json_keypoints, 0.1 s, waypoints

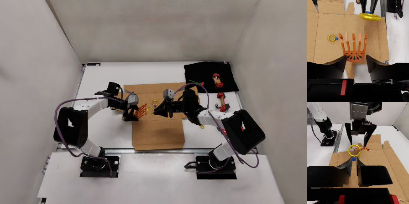R 232 5 174, 4 99 -13, 100 -4 -1, 10. L 260 111 109, 0 -86 -51, -100 -3 5, 69. Camera -209 2 946, 54 2 -84, 1 -100 -2
{"right": {"points": [226.9, -113.9, 188.8, 216.9, 5.7, 173.8, 247.2, 4.4, 173.6]}, "left": {"points": [259.4, 214.2, 169.7, 215.2, 109.4, 110.8, 304.3, 112.3, 106.4]}}

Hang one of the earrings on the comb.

{"right": {"points": [227.7, -105.3, 190.6, 217.9, 14.0, 177.7, 237.9, 14.0, 177.9]}, "left": {"points": [267.6, 211.4, 181.7, 244.1, 105.6, 124.9, 292.1, 105.8, 124.9]}}
